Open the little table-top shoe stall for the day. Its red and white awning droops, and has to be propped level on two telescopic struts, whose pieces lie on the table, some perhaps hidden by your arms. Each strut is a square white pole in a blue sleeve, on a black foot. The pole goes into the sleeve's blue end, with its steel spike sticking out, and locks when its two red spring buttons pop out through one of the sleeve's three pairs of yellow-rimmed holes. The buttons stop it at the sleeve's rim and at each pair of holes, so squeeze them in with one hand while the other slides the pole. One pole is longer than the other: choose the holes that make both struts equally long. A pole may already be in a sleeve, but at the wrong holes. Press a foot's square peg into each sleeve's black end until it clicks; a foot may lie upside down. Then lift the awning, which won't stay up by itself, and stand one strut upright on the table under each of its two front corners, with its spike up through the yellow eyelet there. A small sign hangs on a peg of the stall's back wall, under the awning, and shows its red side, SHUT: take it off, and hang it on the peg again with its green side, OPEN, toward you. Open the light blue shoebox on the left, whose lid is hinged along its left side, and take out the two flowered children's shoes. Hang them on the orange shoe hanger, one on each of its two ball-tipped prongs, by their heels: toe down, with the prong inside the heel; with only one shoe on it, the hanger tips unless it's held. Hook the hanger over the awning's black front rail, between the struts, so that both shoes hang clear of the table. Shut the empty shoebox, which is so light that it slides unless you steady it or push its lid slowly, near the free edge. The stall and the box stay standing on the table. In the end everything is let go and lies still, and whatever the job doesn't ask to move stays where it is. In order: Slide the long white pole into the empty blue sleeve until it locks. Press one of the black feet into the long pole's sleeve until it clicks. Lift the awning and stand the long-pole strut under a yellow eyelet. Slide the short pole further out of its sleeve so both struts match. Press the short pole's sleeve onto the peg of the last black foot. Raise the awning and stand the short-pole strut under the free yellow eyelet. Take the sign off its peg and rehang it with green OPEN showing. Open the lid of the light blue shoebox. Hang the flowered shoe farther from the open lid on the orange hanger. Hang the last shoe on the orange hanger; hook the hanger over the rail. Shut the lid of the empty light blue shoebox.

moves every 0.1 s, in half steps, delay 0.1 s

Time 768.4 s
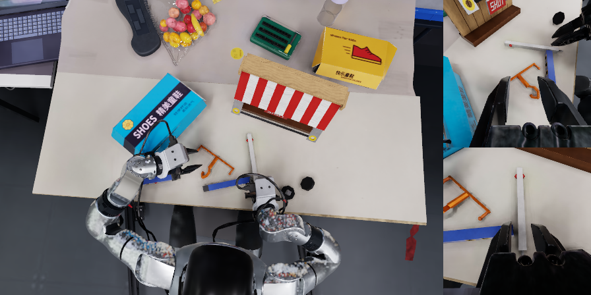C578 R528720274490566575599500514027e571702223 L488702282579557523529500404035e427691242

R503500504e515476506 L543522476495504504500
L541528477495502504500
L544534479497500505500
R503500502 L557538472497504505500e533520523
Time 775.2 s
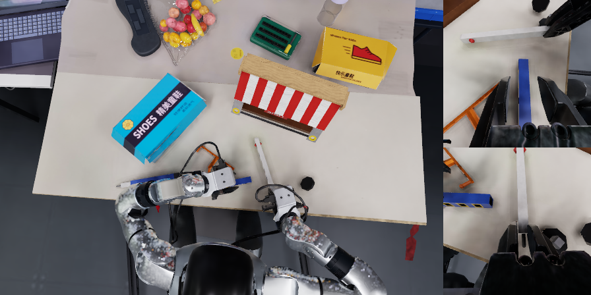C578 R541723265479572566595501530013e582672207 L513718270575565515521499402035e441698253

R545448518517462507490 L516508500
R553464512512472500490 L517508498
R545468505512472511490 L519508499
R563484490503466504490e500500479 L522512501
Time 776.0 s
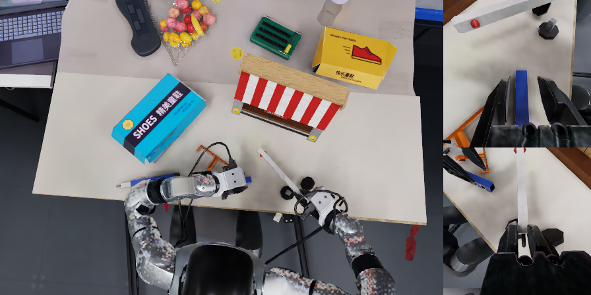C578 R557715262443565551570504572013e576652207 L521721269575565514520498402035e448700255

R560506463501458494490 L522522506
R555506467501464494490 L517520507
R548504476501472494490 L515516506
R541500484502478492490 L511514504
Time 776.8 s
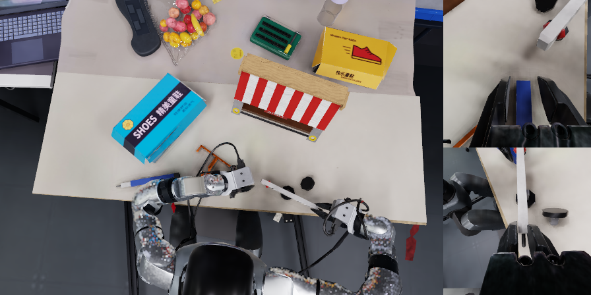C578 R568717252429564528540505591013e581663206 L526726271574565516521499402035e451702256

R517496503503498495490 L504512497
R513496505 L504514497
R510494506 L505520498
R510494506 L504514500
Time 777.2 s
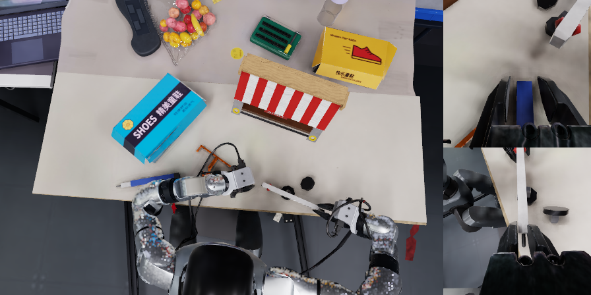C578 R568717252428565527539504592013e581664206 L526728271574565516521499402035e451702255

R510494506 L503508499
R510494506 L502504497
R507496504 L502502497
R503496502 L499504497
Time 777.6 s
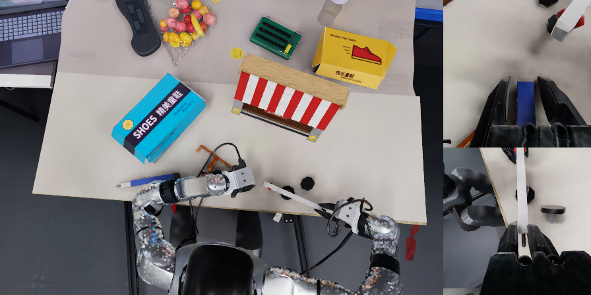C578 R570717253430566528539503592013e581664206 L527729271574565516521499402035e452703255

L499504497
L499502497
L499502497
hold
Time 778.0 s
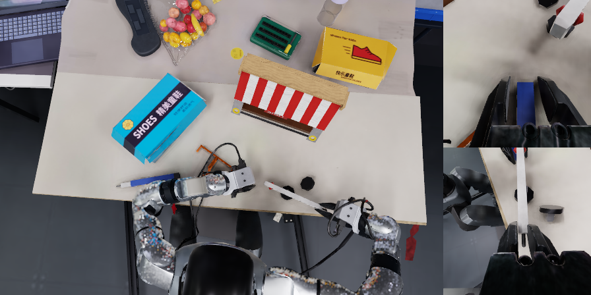C578 R570717253430566528539502592013e581664206 L527729271574565516521499402035e452703255

hold
hold
L499502497499502502473
L499502497499502502473
L499502497499502502484
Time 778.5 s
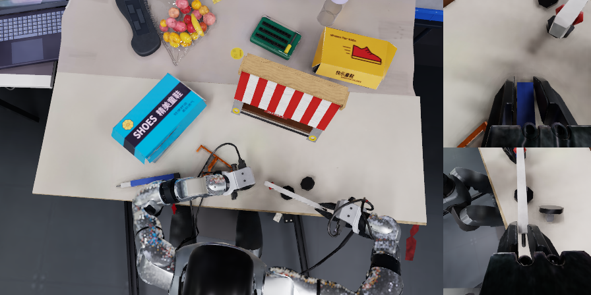C578 R570716253430565528539502592013e581664206 L527729271575565516521499402017e452703255

L498502499500502500491
L500502500500500500491
L499502502500500500491
hold
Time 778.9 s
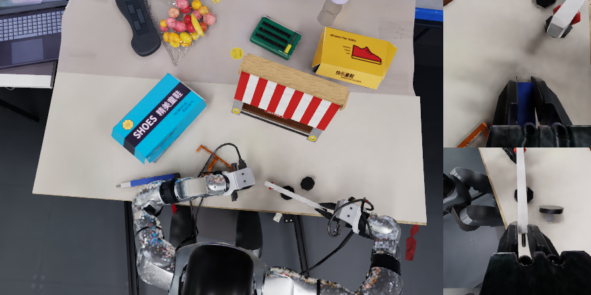C578 R570716253430565528539502592013e581664206 L527729271575565515520499402017e452703255

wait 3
R497502501 L499482502
R494502503 L497460501499502502490
R491502504 L495452504500514500490
R489502503 L499448506503526495490
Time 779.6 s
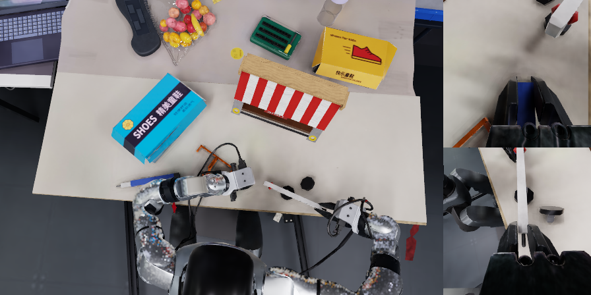C578 R569716253430565529540503592013e581664206 L526727270573567513519499402017e452701256

R488500505 L495460509501534494490
R488500505 L494468510503538495490
R488502505 L496470511503542495490
R489500508 L496470511504544493490
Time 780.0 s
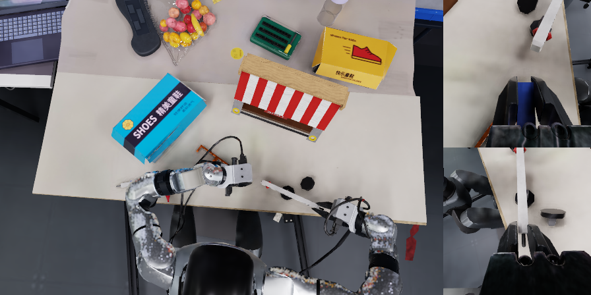C578 R567717253430565528540503592013e581663206 L524721270574567494494497400017e449692261

R488500509 L493470512503544495490
R487500507 L492472514503542495490
R491500504 L495478513505528496490
R490498506 L500482512506516494490
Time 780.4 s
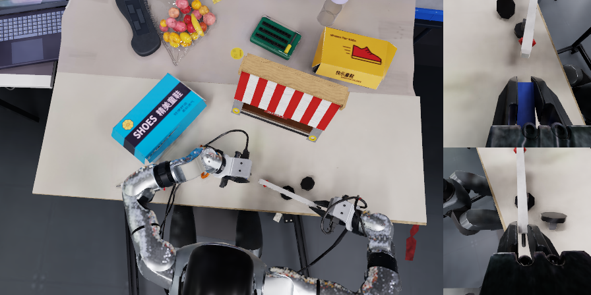C578 R565717254430565528540503592013e581662206 L522718271571566475471496405017e449687263

R487500507 L505482507506510494490
R483500509 L507480508506510494490
R483500509 L508480507506512494490
R483498509 L508480507506512494490
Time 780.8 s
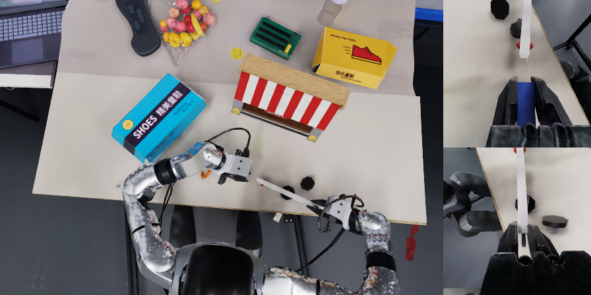C578 R564717255430565528540503592013e581662206 L522718271570566471465495406017e450687263

R489498508 L508482507506508494490
R493498505 L508484507506504494490
R496500503 L507486508506500494490
L507486508506500494490
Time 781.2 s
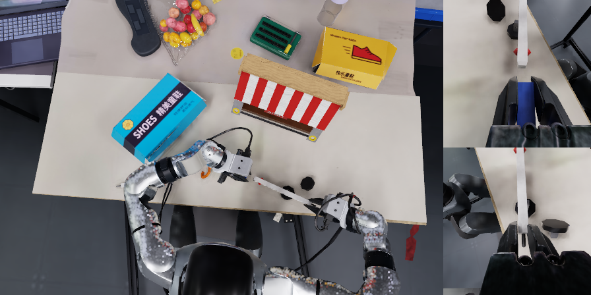C578 R562717256430565528540503592013e581662206 L522717271569565468461496408017e451686264

L507486508505500496490
L506488506
L503494504
hold
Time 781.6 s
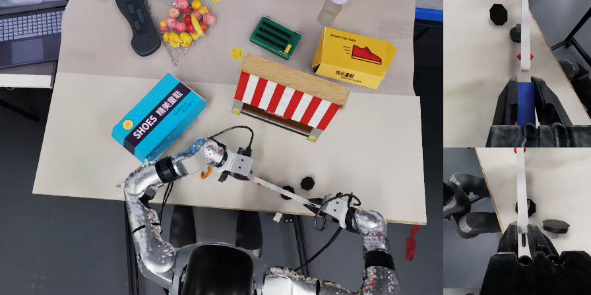C578 R562717256430566528540503592013e581662206 L523716272570565470461498408017e451686264

hold
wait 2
R495498504
R492496507
R492496507
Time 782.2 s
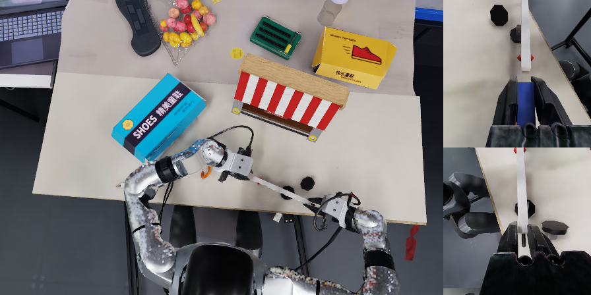C578 R561716256430566528539502592013e581662206 L523715272570565470461499408017e451686264

R490496506
R489496508
R490496506
R495498504
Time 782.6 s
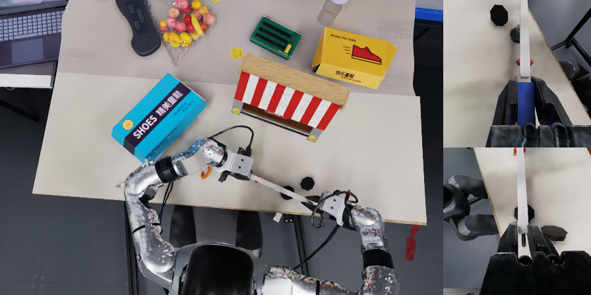C578 R559716258430565528539502592013e581661206 L523715272570565470461499408017e451686264

hold
hold
hold
hold
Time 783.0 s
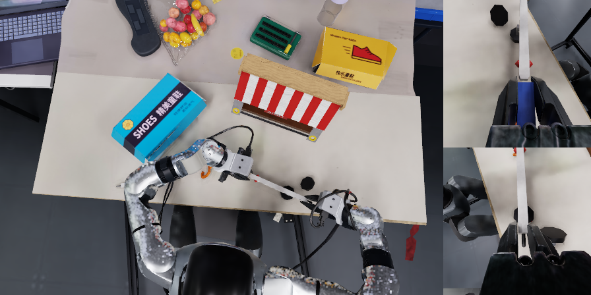C578 R559716258430566528539502592013e581661206 L523715272570565470461499408017e451686264

R498498503502498497490
R497498505506496494490
R492498507505496496490
R489498508
R487498507
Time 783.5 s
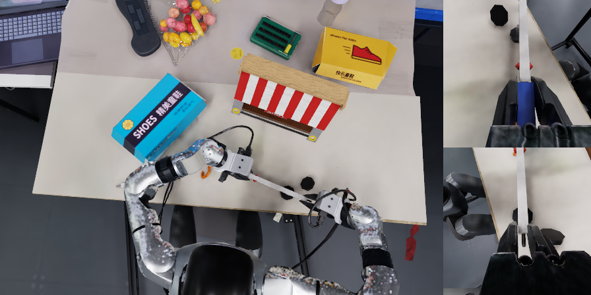C578 R558715259431567528538500593013e580661206 L523715272570565470461499408017e451686264

R485500506
R485500506
R485500506
R485502506
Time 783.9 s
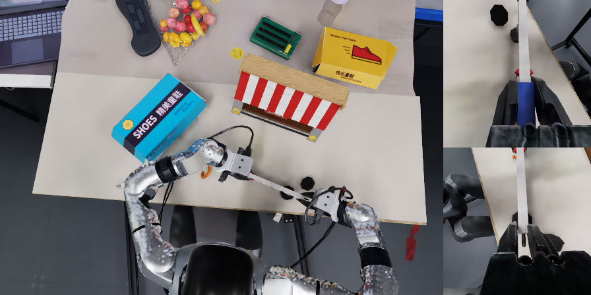C578 R556715260431567528538499593013e581661206 L523716272570565470461499408017e451686264

R484502507
R484500507
R483500506 L503496495
R480500507 L506496494
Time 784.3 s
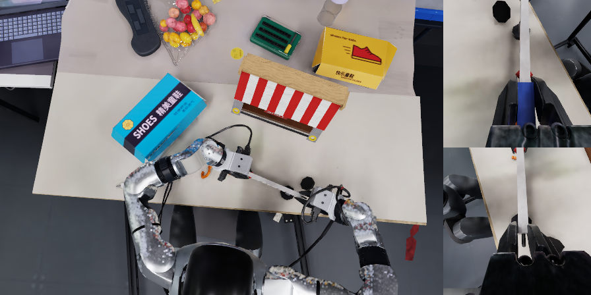C578 R555715261432568529538499592013e581662207 L522716273570566471463499407017e451686264

R482500508 L506496494
R482500508 L503498495
R483500509
R484500507
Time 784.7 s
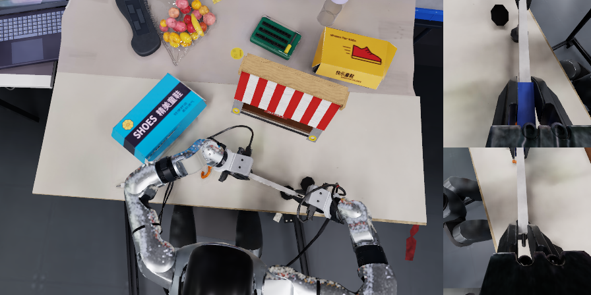C578 R551715262431567528537500593013e581662207 L523715272570565470461499408017e451686264

R485500506
R484500507
R487500507
R489500508
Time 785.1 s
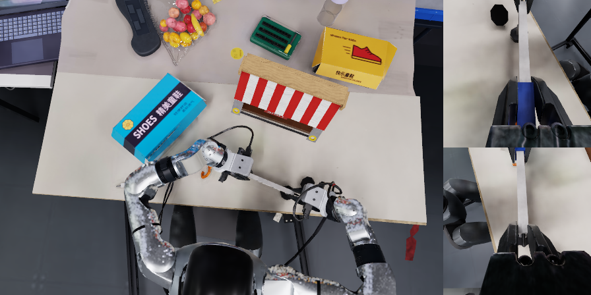C578 R550715263432567528538500593013e581663207 L523716272570565470462499408017e451686264

R489498508
R489498508
R490498506
R494498506
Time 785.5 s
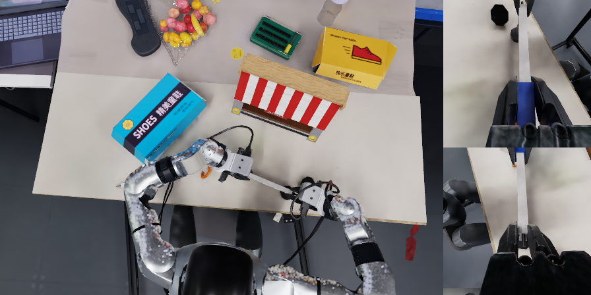C578 R548716263432567528538500593013e581664207 L523716272570565470462499408017e451686264

R497498505
R498498503
R498496503
R496496503
R498498503
R498498503
R498498503
R498498503
hold
L500500500498500499516
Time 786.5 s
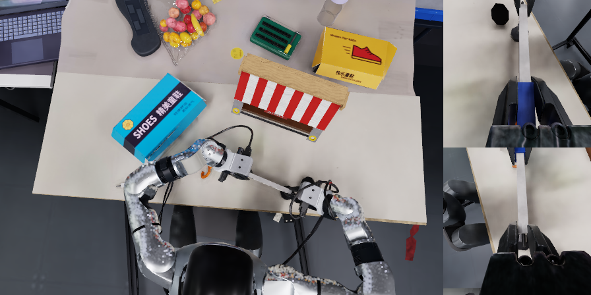C578 R548716264432567528538500593013e581664208 L523716272570565471462499407017e451686264

L501500498498500499516
L500500500498500499512
R498500495 L498502503
R499502493 L498502503
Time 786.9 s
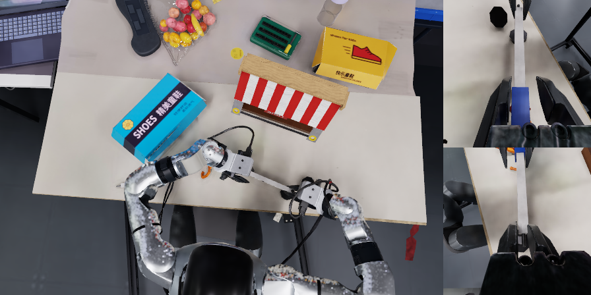C578 R548715265432567530538498592013e581664208 L523715272570564470461499408031e451686264

R500502496 L498502503
R502502497 L498502503
R502502497 L488506505
L482508508
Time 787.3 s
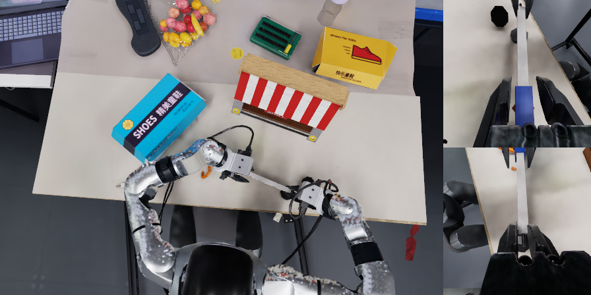C578 R547715264431567529538499593013e581664208 L523716272570564470462498408031e451686264

L479508509502500501500
L486506508
L489506508
L487508507
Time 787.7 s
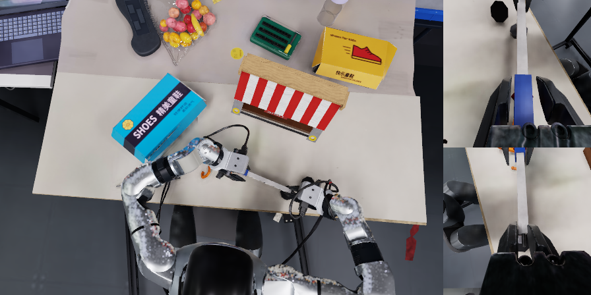C578 R548715264432567529538499592013e581664208 L520716273570564469462498408031e449686263

L483508509
L482508508
L486506508
L490506506
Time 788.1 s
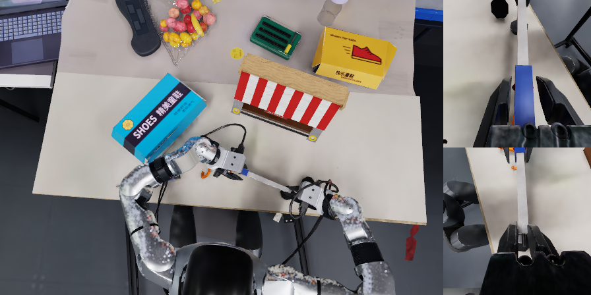C578 R548715264432567529538499592013e581664208 L518717274570564470462498408031e448686263

L495504504
L496504503
L497504501
L497502501
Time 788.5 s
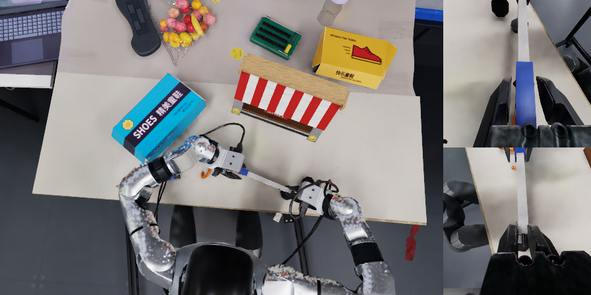C578 R548715264432567529538499592013e581664208 L518717275571564470462499408031e448686262

L497502501
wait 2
L498502499501500503476
L498502499501500503476
L500500500501500503486
L500500500500500500491
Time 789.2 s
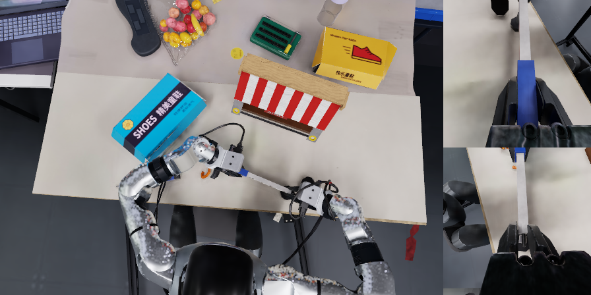C578 R548715264431567528538500593013e581664208 L517718275570565470462499408018e447686262

L500500500500500500491
L500500500500500500491
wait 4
R494500503
R490500506
R489500508
R486500508
